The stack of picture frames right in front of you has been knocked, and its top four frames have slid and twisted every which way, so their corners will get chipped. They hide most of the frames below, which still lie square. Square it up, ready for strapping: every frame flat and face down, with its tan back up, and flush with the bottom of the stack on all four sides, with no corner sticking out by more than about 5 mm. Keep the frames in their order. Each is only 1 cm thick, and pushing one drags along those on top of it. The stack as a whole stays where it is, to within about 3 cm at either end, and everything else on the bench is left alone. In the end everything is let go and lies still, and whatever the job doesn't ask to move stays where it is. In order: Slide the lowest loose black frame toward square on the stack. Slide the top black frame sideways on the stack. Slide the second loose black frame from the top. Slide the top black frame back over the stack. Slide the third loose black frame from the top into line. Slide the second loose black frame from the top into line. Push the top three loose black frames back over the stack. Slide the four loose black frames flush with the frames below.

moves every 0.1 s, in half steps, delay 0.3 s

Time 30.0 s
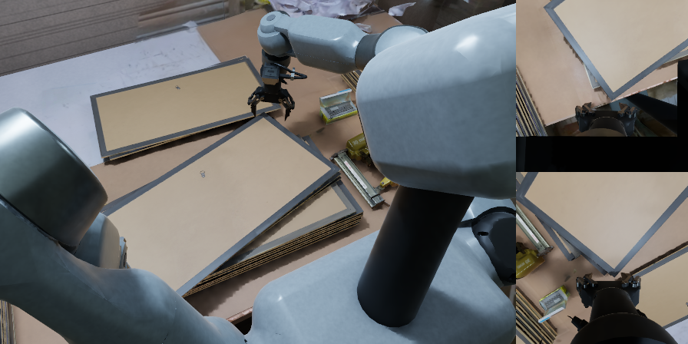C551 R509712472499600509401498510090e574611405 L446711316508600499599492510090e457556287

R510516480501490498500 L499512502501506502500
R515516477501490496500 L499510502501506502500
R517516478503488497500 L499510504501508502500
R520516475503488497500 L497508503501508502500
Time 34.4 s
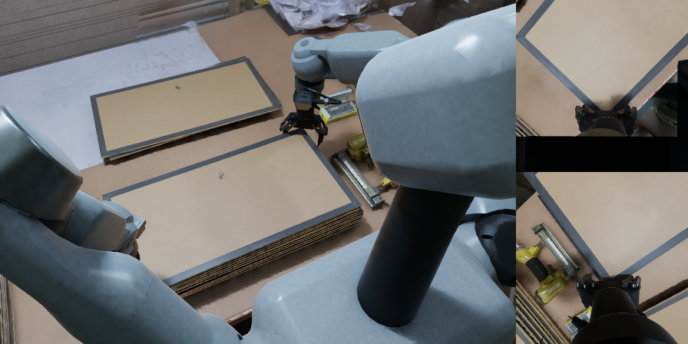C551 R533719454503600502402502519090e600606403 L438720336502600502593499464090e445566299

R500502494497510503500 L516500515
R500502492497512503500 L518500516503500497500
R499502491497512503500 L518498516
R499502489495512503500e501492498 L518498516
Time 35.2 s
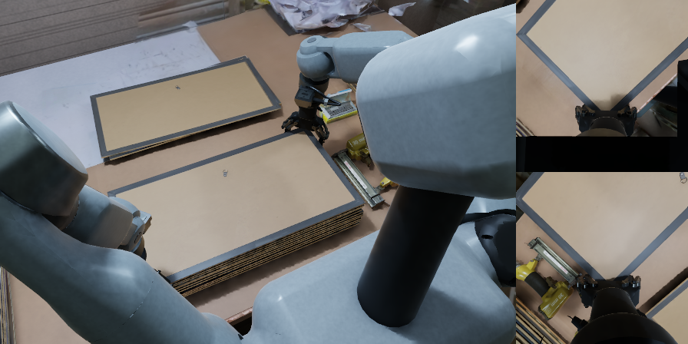C551 R533719452498600497407500536090e602607403 L440720338502600502594499467090e445566301

R495502494 L510498509
R495502494 L512500510
R497502495 L512500510
R497502495 L510498509
R497502495 L510498509
R497502495 L515498513
R497502495 L519498514
R497502495 L519500514
R497500495 L515500513
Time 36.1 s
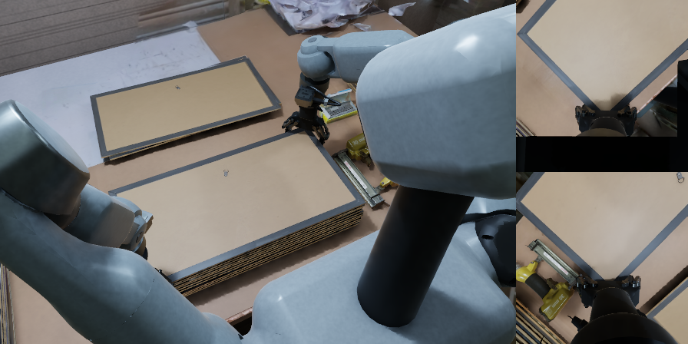C551 R533719452498600497407500537090e601606403 L440720338501600502594499467090e446566301

R497500495 L512500510
R497500495 L512500510
R497500497 L512500510
R497500497 L512500510
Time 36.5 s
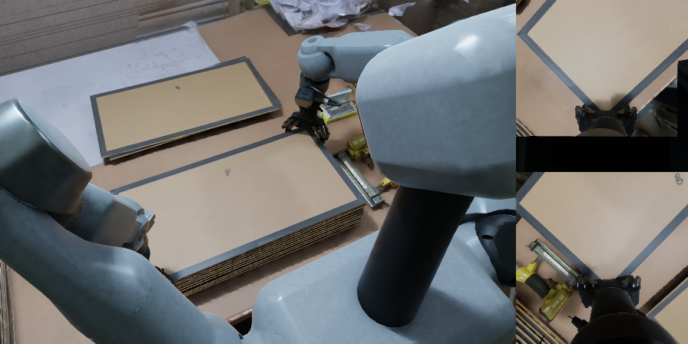C551 R533719452498600497407500537090e601606403 L441720339501600502594500467090e446566302

R497500495 L512500510
R497500495 L512500510
R497500497 L512500510
R497500497 L515500511
R497500495 L517500512
R497500495 L517500512
R497500497 L517500512
R497500497 L517500512
R497500495 L517498512
R497500495 L517498512
R497500497 L517500512
R497500497 L517500512
R497500495 L517498512
R498500499 L513498506
R498500506 L507498498
R501498509 L502498492
R506496514 L497496489
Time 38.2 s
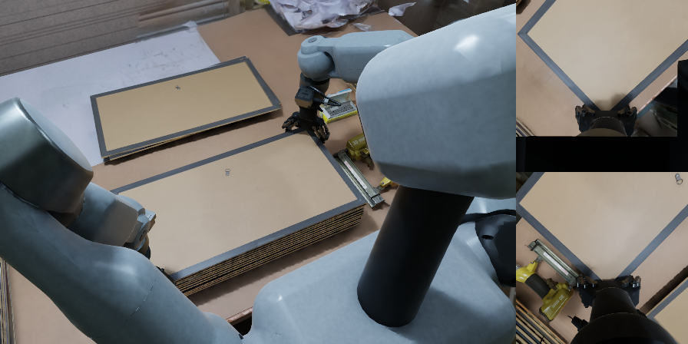C551 R533719452498600497407500537090e601606403 L441720339501600502594500467090e446566302

R509488519 L490490484
R512480522 L486484485
R515458526 L484462485
R517438528 L484442483
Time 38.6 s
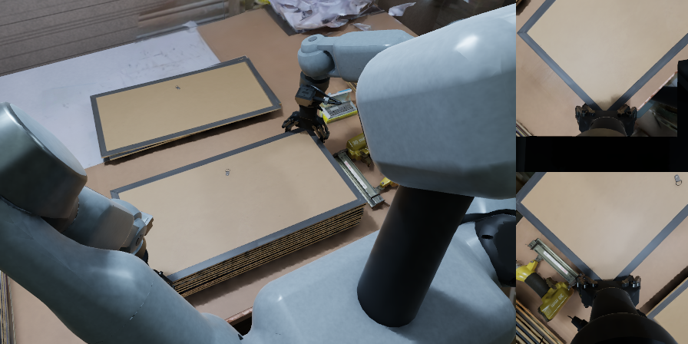C551 R533719453498600496407500536090e601606403 L441720337502600503594499466090e446565299

R518416531e506456481 L481422486
R520406529e503448476 L481412486
R523398534507500498500 L481406488
R522396532 L480404490
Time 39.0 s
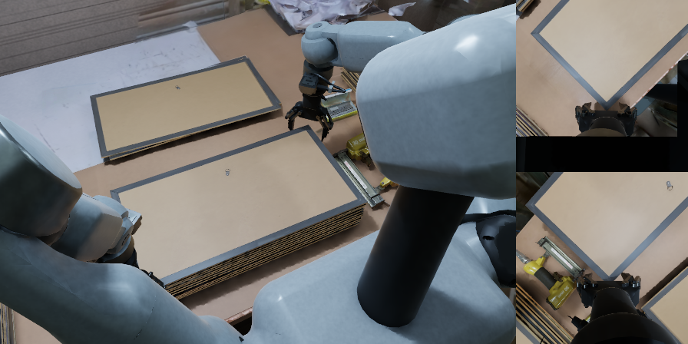C551 R536709455498600494407500536090e602602401 L438709332503600502594498466090e451559288

R512436522 L486442498e542480467
R504474516e496486493 L491482503e518494495
R505496506e495492496
R506496508
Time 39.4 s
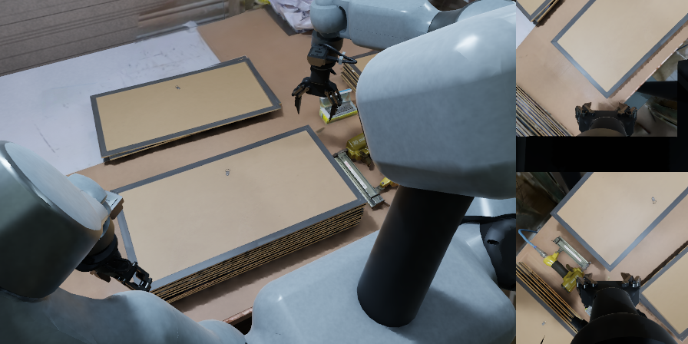C551 R539692460498600497407500536090e602595398 L435692330502600503594499466090e461554277

R505496506
R505498506
R505498506
R503498503
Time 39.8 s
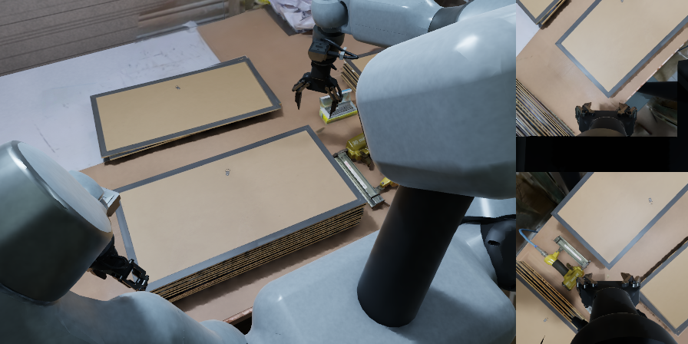C551 R539692460499600497407500535090e602594398 L435692330502600503594499466090e462553277

R501498502
hold
hold
hold
hold
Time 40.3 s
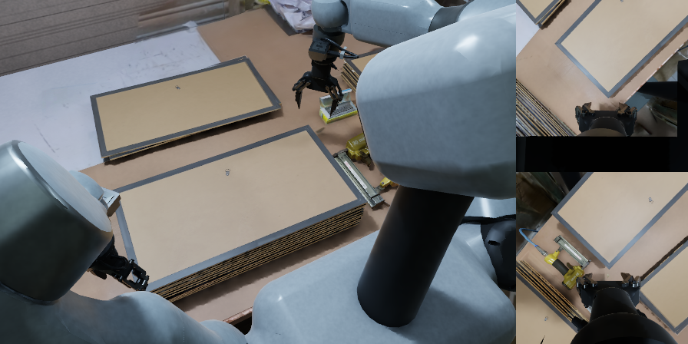C551 R539691460499600497407500536090e602594397 L435692330502600503594499466090e462553277

hold
hold
hold
hold
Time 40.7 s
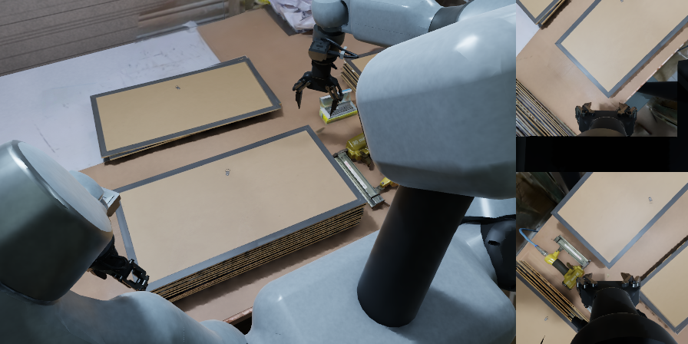C551 R539691460499600497407500536090e602594397 L435692330502600503594499466090e462553277

hold
hold
hold
hold
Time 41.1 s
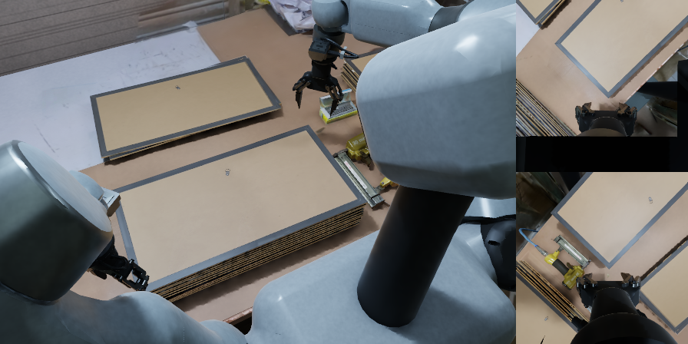C551 R540691460499600497407500536090e602594397 L435692330502600503594499466090e462553277

done
